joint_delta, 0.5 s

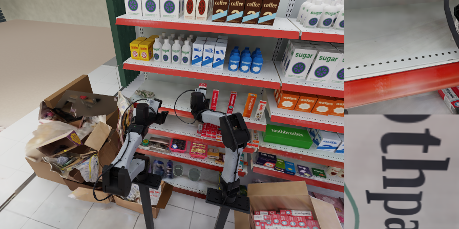R joints 38 97 70 14 38 7, 458 -2 280, 98 -1 -18, 0 -100 2, 65. L joints 3 29 34 -15 17 3, 259 192 292, 95 -25 -16, -25 -97 0, 64. Camera -564 -102 914, 77 22 -60, 27 -96 0

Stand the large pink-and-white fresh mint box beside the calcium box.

R580375398459575528501 L500500499500500500499
